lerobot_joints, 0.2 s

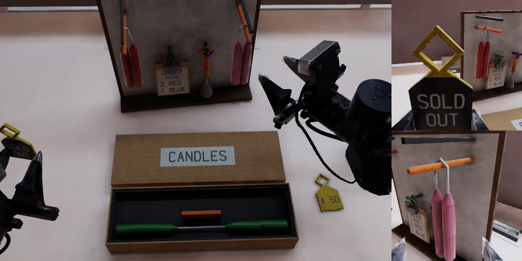R joints 7 108 58 53 -34 0, 503 -130 196, 73 68 0, 68 -73 0, 65. L joints -4 41 13 29 6 -1, 309 266 219, 99 -16 0, -16 -99 0, 44. Camera 4 -1 721, 58 2 -82, 2 -100 -1
{"right_j1.pos": 7.3, "right_j2.pos": 108.5, "right_j3.pos": 57.9, "right_j4.pos": 53.4, "right_j5.pos": -34.2, "right_j6.pos": 0.2, "right_grip.pos": 73, "left_j1.pos": -3.6, "left_j2.pos": 41.2, "left_j3.pos": 12.8, "left_j4.pos": 29.3, "left_j5.pos": 6.1, "left_j6.pos": -0.6, "left_grip.pos": 49}

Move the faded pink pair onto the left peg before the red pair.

{"right_j1.pos": 8.1, "right_j2.pos": 110.2, "right_j3.pos": 59.7, "right_j4.pos": 53.3, "right_j5.pos": -33.4, "right_j6.pos": 0.1, "right_grip.pos": 33, "left_j1.pos": -3.6, "left_j2.pos": 41.2, "left_j3.pos": 12.8, "left_j4.pos": 29.3, "left_j5.pos": 6.1, "left_j6.pos": -0.6, "left_grip.pos": 0}
